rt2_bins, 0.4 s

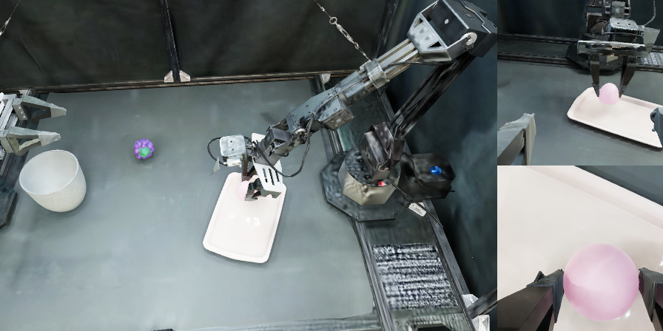R -22 -179 64, -3 48 -88, 100 8 0, 41. L 24 176 260, 7 -100 -2, -99 -7 10, 67. Camera -524 -150 794, 61 -4 -79, -8 -100 0

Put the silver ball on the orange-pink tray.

0 125 128 128 128 129 131 143 128 128 128 128 128 128 0
